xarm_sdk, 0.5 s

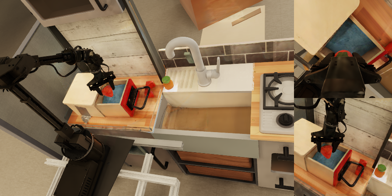R 232 22 256, -12 9 -99, 69 -71 -14, 38. Camera -187 -506 838, 49 45 -75, 27 -89 -36
arm.set_servo_cartesian([231.6, 22.0, 256.5, -171.7, 1.2, 44.2])
arm.set_gripper_position(630)

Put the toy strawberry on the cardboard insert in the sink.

arm.set_servo_cartesian([232.3, 18.3, 259.2, -172.7, 1.5, 43.4])
arm.set_gripper_position(433)
